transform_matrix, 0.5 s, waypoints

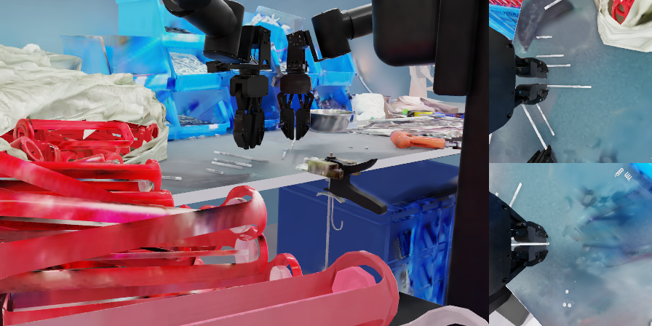R 402 -278 41, -1 0 -100, -87 -50 1, 5. L 398 -78 44, -1 1 -100, 0 -100 -1, 13. Camera -336 820 239, 63 -75 -21, -77 -64 1
right matrix: 0.495 -0.869 -0.011 0.402 -0.869 -0.495 0.001 -0.278 -0.006 0.008 -1.000 0.041; gripper: 0.005
left matrix: 1.000 0.001 -0.009 0.398 0.001 -1.000 0.005 -0.078 -0.009 -0.005 -1.000 0.044; gripper: 0.013

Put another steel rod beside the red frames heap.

right matrix: 0.899 -0.439 -0.003 0.478 -0.439 -0.899 0.004 -0.187 -0.004 -0.003 -1.000 0.055; gripper: 0.000
left matrix: 0.970 0.243 -0.006 0.406 0.243 -0.970 0.002 0.067 -0.006 -0.003 -1.000 0.058; gripper: 0.014
